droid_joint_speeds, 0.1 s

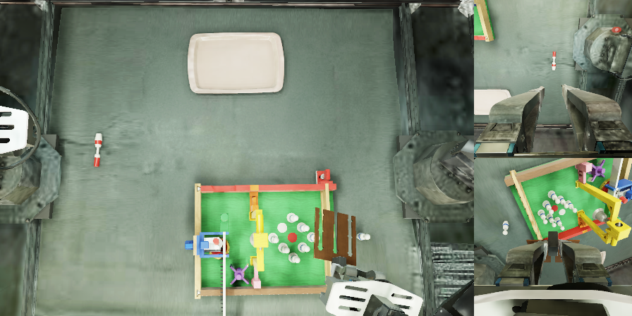R joints 47 -2 12 -22 85 -26, -182 -189 198, 32 22 -92, 19 94 29, 14. L joints -3 -32 9 0 112 87, 0 295 338, 1 -1 -100, 0 100 -1, 20. Camera -116 -4 858, 18 -2 -98, 0 -100 2

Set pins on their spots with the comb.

[-0.24, -0.03, -0.08, 0.08, 0.02, 0.42, 1.00, 0.00, 0.00, 0.00, 0.00, 0.00, 0.00, 0.60]
